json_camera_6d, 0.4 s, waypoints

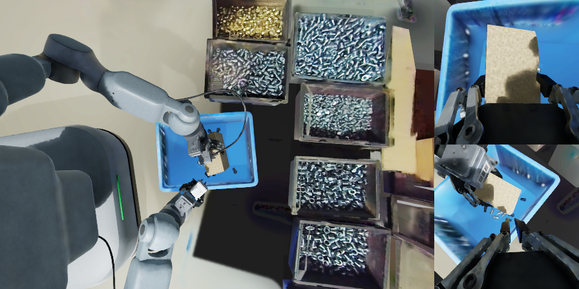R -53 143 881, 35 -30 89, 73 68 -6, 13. L -14 49 960, 30 43 85, -95 25 20, 80. Camera 1058, 0 -8 -100
{"right": {"position": [-0.053, 0.143, 0.881], "rotation": [0.589, -0.670, -0.452, 0.730, 0.681, -0.057], "gripper": 0.013}, "left": {"position": [-0.014, 0.049, 0.960], "rotation": [0.129, 0.866, -0.483, -0.946, 0.253, 0.202], "gripper": 0.080}}

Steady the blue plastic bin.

{"right": {"position": [-0.071, 0.105, 0.910], "rotation": [0.652, -0.583, -0.484, 0.635, 0.769, -0.069], "gripper": 0.013}, "left": {"position": [0.006, 0.044, 0.963], "rotation": [0.223, 0.839, -0.496, -0.969, 0.245, -0.021], "gripper": 0.076}}
